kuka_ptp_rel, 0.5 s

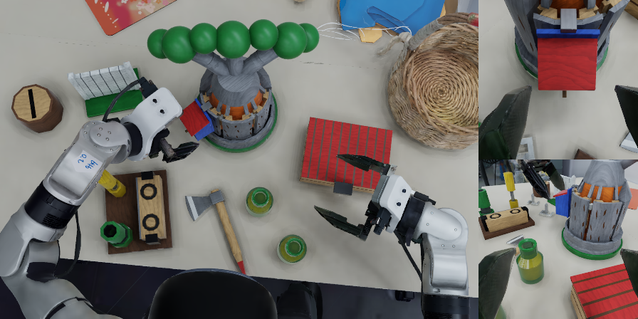R joints -10 -50 -8 -4 44 8 68, 259 -141 138, 36 92 -15, 93 -37 -2, 82. L joints -57 58 -24 -7 -47 64 -31, 341 93 106, 42 -58 -70, -79 -62 4, 64. Camera 96 -14 917, 24 2 -97, 7 -100 0

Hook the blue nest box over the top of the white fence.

L: PTP_REL {A1 0.13, A2 -0.22, A3 -0.09, A4 0.20, A5 0.32, A6 -0.21, A7 -0.08}
L: GRIP(63.8)
